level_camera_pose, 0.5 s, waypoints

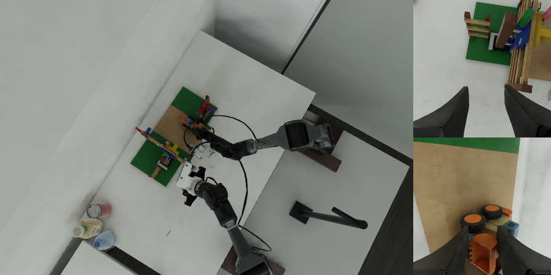R -35 1384 253, -61 66 45, -54 -76 38, 29. L -71 1259 41, -46 87 20, 39 -1 92, 39. Camera 1440, 0 99 17, 100 0 0
R491846313439566545446424538029 L482815260454587520539499592039

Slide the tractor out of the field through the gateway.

R513848300438564546446423536023 L482815260454587520539499592040
